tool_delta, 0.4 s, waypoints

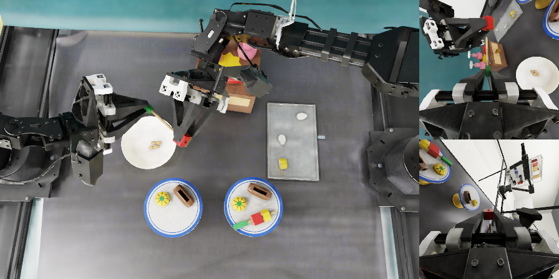R -51 557 178, -34 40 -85, -51 -84 -19, 22. L -132 577 240, 81 44 38, -22 84 -50, 10. Camera 787, -1 96 29, 100 1 0

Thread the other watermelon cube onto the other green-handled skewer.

R499503499500500499499 L500500500500500500490
